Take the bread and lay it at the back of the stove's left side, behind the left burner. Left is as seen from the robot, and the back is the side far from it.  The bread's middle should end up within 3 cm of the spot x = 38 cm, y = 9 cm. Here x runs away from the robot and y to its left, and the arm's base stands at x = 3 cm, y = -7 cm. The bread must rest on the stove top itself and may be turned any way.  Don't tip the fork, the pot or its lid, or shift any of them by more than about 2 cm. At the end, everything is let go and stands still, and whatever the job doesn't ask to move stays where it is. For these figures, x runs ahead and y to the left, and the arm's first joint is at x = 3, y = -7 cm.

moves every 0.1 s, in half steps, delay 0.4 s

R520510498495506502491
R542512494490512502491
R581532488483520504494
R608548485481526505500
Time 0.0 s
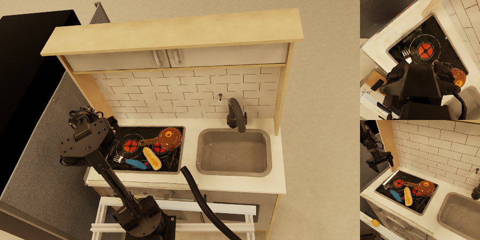C553 R411683378502598521432517429056

R610560485481530505500
R599566487481528503500
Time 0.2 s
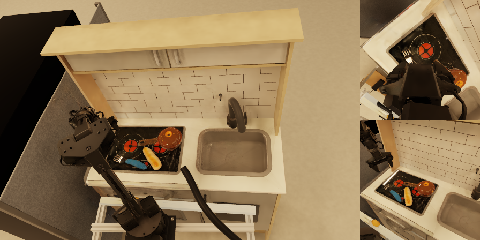C553 R412683378502598520431515429051

R567558489486522503500
R545546491488516502500
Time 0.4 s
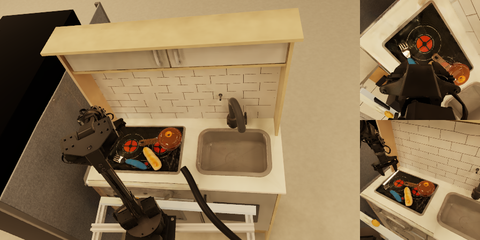C553 R420687376501599513427510432048

R522524494495508502500
R510508496
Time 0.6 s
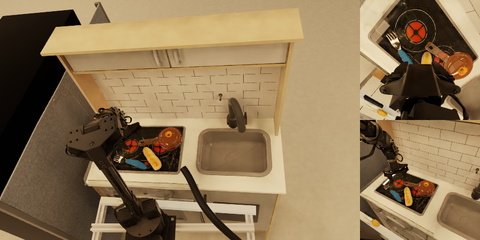C553 R430693375501600507422505438047

R503498499
hold
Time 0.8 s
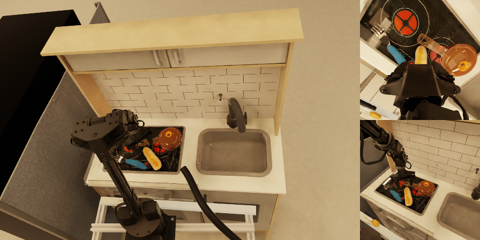C553 R435699375501600502418502443047

hold
hold
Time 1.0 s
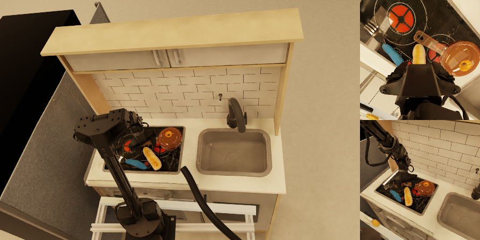C553 R437701374500600500417500444047

hold
hold
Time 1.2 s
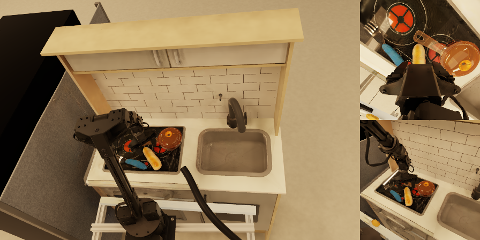C553 R437701374500600500417500444047

hold
hold
R502520501
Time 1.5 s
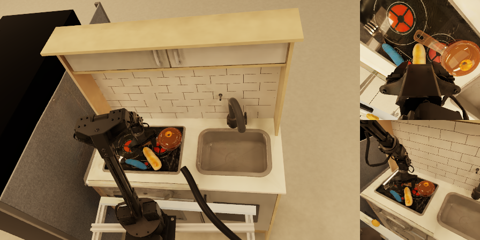C553 R437701374500600500417500445047

R501542503
R501548498
R500546494
R500530496496498498493
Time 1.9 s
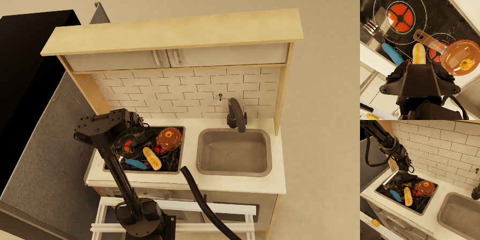C553 R437701375500600502417501445047

R500522496496498498493
R501510498498500499460
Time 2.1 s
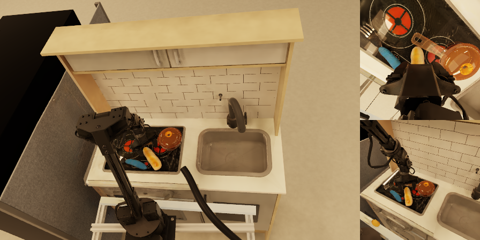C553 R437705375500600502417501445047

R501506498500500500460
R500502500500500500473
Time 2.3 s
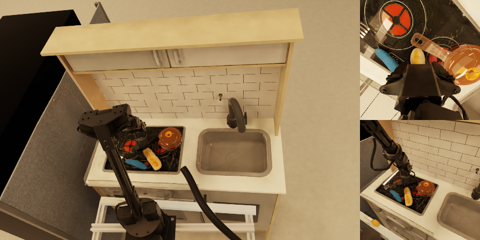C553 R437709375500600501417500445046

R500502500500500500480
R500502500498498499479
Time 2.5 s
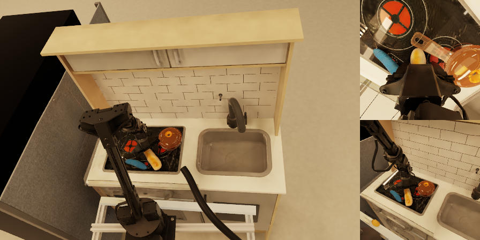C553 R437711374500600500417500445027

R500502500498498499479
R500488494
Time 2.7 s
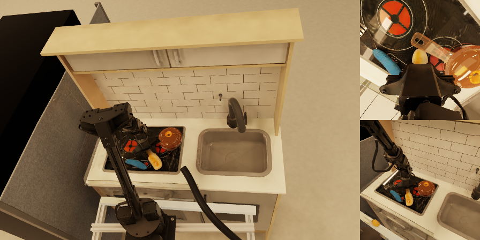C553 R437711374500600501417500445022

R502476490
R502444494
R502416496
R500438504
R500474506
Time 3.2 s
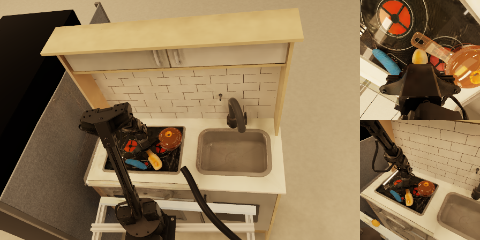C553 R437711374500600500417500445022

R499492502
R499496502
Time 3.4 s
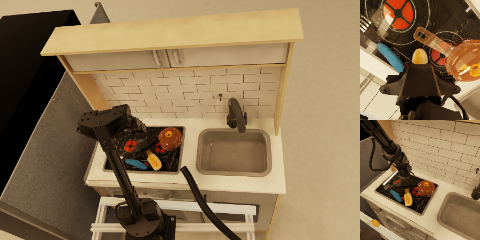C553 R438706372500600498417499444022

hold
R499496502
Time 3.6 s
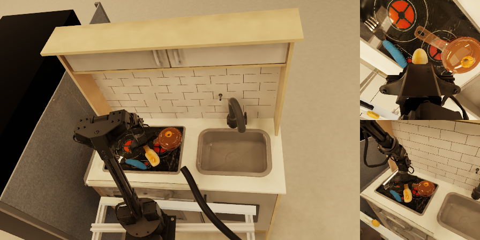C553 R438701372500600500417500444022

hold
hold
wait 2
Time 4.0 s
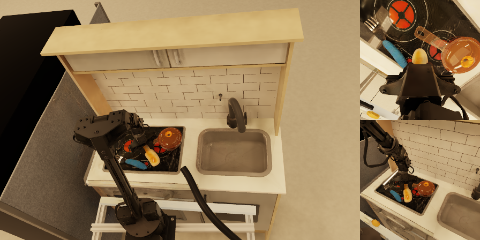C553 R438701372500600500417500444022

R492474508500486500490
R484452517501474498490
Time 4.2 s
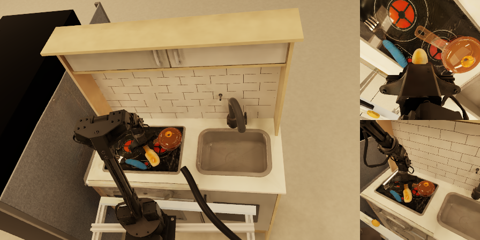C553 R438701372500600499417500444022

R452446558504460500490
R424450589506450500490
R406488601504446502490
R403528598498444499490
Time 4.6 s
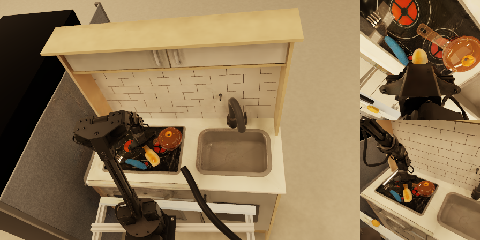C553 R438698372500600497420498440022

R417572578496452498490
R431598562498462499490
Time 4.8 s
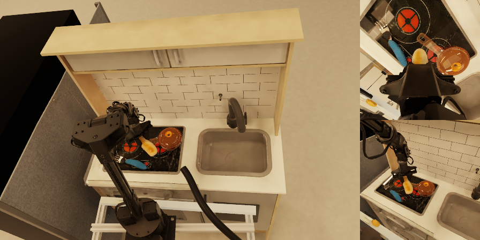C553 R434691379500600500428500430022

R456598534498478499490
R475588513498492499490
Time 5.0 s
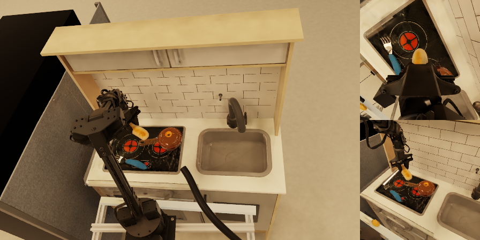C553 R426689390499600503443502418022

R487560501
R489540500
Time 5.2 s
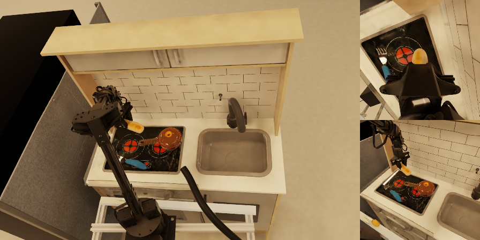C553 R419696398500600501456501410022

R490520502
R490510502
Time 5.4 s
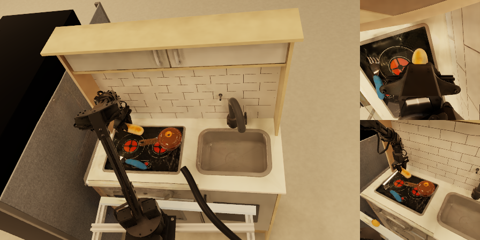C553 R416705400500600500461500408022

R490506502
R490504502
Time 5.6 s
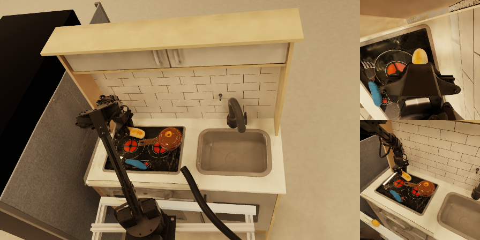C553 R416709400500600499461499408022

R491506501
R491506501
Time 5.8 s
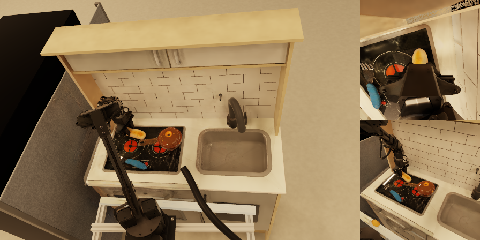C553 R416711400501600499461499408022

R492504499
R494502500
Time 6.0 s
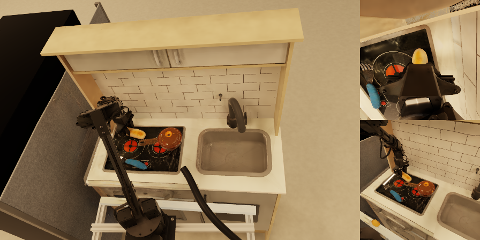C553 R416711400500600499461499408022

R496502500
hold
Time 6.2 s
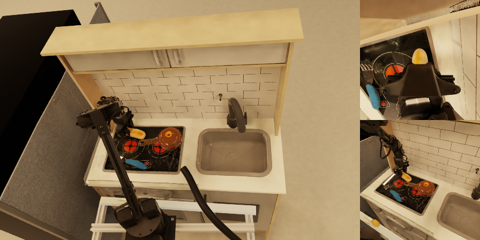C553 R416711401500600499462499408022

hold
hold
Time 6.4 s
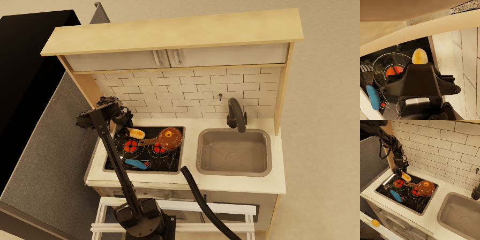C553 R415711401500600500462500407022

R500500500500500500518
R500500500500500500518
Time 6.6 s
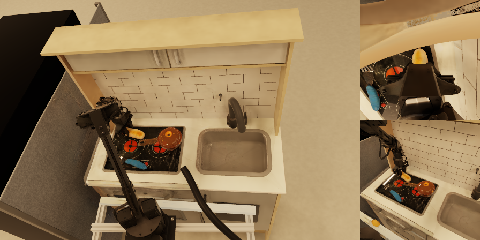C553 R415711401500600500462500407022

R500500500500500500515
hold
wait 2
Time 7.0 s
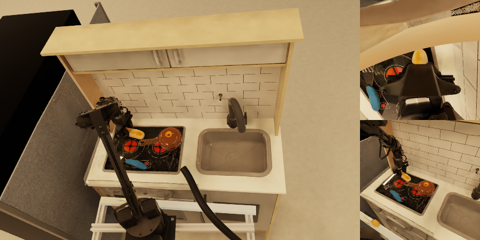C553 R415711401500600500463500407030

hold
R502484501500500500512
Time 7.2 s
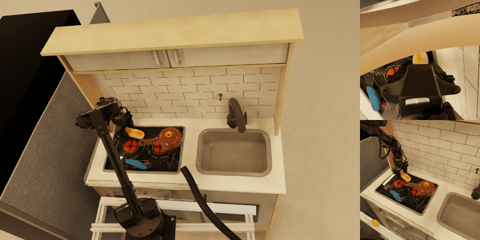C553 R415711400500600499463500407038

R502468501500500500512
R501436498500500500506
R500412496
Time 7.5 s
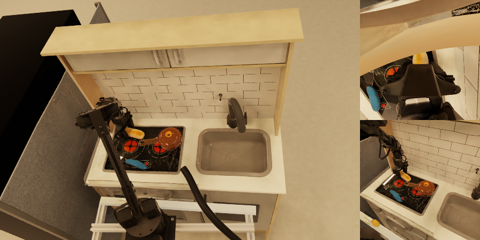C553 R415711400500600499463500407038

R498416495
R498434490
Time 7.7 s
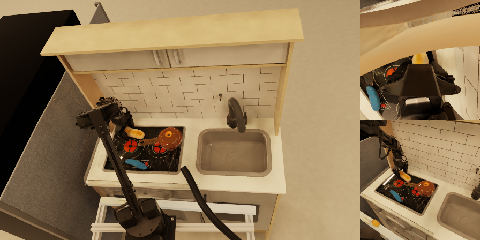C553 R415711400500600499463500407046

R498464490
R499484493
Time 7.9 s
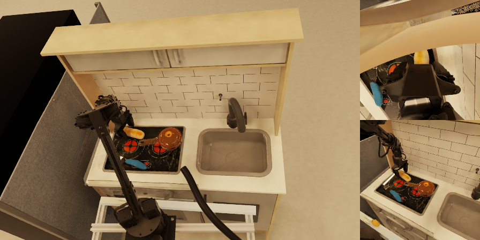C553 R415706400501600498463499407050

R500494494
R500496494
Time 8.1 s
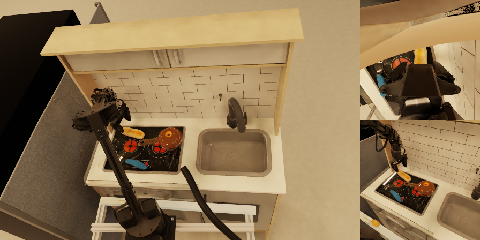C553 R415699400500600500463500407050

R500496494
R500496494
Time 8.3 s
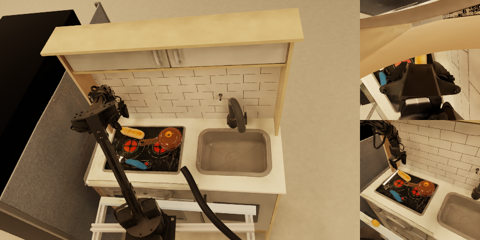C553 R414696400500600501463501407050

R502496496
hold
hold
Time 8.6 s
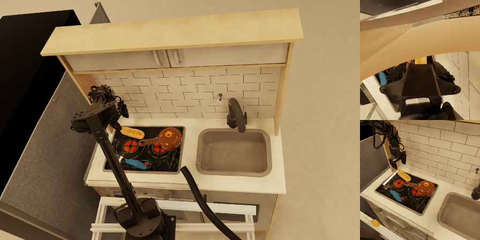C553 R414696400500600501463501407050

hold
hold
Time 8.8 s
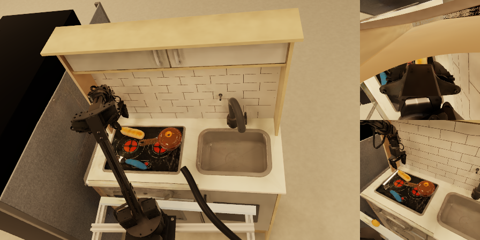C553 R414695400500600501463501407050

hold
hold
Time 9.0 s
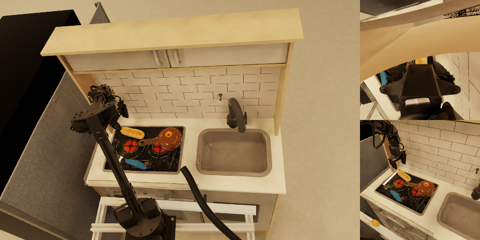C553 R414695400500600501463501407050

hold
hold
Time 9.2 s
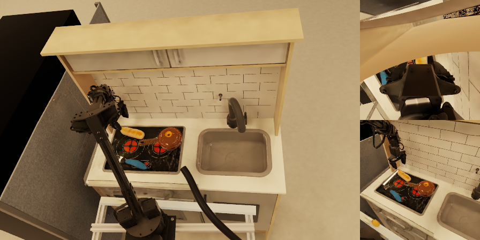C553 R414695400500600501463501407050

hold
hold
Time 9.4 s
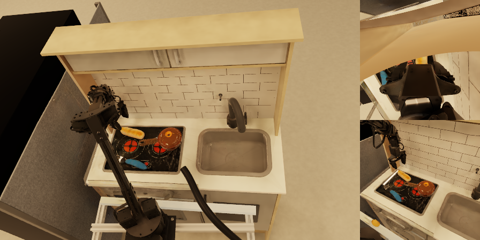C553 R414695400500600501463501407050

hold
hold
